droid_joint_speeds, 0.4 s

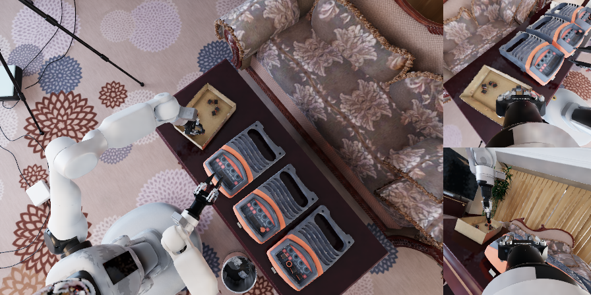R joints 16 61 -66 119 71 -21 65, 562 98 169, 91 40 -11, 41 -81 43, 39. L joints 105 67 -31 -74 -110 19 47, 615 307 117, 29 -28 -92, -70 -71 -1, 19. Camera 500 -24 1447, 11 16 -98, 84 -55 0

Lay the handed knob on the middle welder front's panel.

[0.00, 0.23, -0.01, -0.13, -0.03, -0.05, 0.07, 0.61, -0.16, 0.13, -0.32, -0.23, 0.11, -0.14, 0.03, 0.93]
